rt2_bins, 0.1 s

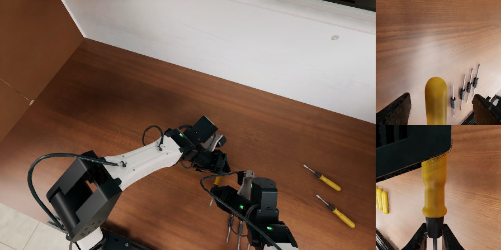R 265 -52 86, 23 69 -69, -1 -71 -71, 13. L 336 -46 88, -1 -70 -71, 1 -71 70, 55. Camera 164 3 771, 38 15 -91, 36 -93 0

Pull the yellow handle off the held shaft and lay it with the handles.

0 128 128 128 128 128 128 255 128 128 128 128 128 128 102
